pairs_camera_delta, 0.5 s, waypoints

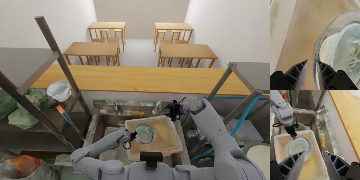R 205 153 836, -56 23 79, 22 -88 42, 33. L -2 463 1114, 39 46 80, 78 -62 -2, 17. Camera 1457, 0 -70 -71

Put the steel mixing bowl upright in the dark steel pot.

R: position x=-1 y=+0 z=+0 grip=+1 | L: position x=+1 y=-1 z=+0 rotation rx=+0.1 ry=+0.0 rz=-0.1 grip=-17
